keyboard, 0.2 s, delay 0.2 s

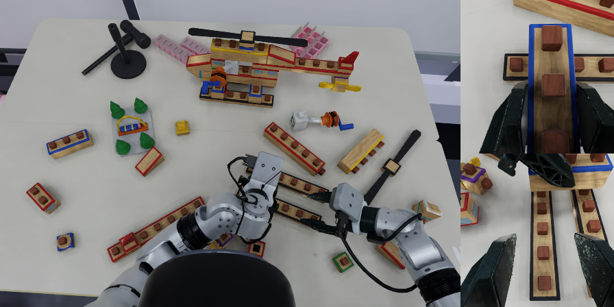R 161 628 165, -79 52 32, 39 3 92, 48. L 74 646 234, 26 70 66, 92 1 -38, 31. Camera 700, 0 91 42, 100 0 0

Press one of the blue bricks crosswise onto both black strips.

L> f1 x31
